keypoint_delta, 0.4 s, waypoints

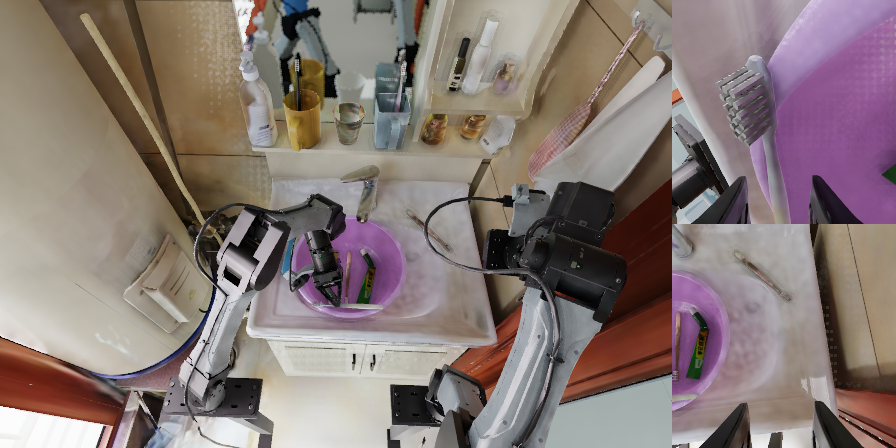R 281 524 313, 8 79 61, 99 0 -12, 31. L -6 832 351, 28 68 -68, 8 68 72, 32. Camera 873, -1 82 57, 100 1 0

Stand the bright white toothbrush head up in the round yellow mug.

R500500500495500501504500499 L503506486503504505502498498
